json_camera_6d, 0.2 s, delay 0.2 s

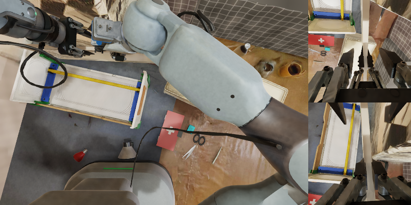R -148 -180 594, -45 -11 89, 5 -99 -10, 9. L -193 -176 534, 31 -7 95, 7 -99 -9, 45. Camera 1137, -2 -9 -100
{"right": {"position": [-0.148, -0.180, 0.594], "rotation": [-0.891, -0.005, -0.455, 0.054, -0.994, -0.096], "gripper": 0.009}, "left": {"position": [-0.193, -0.176, 0.534], "rotation": [-0.950, -0.092, 0.299, 0.066, -0.993, -0.094], "gripper": 0.045}}

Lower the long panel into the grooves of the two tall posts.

{"right": {"position": [-0.147, -0.180, 0.594], "rotation": [-0.890, -0.007, -0.456, 0.057, -0.994, -0.096], "gripper": 0.000}, "left": {"position": [-0.185, -0.179, 0.562], "rotation": [-0.950, -0.091, 0.299, 0.065, -0.993, -0.095], "gripper": 0.044}}
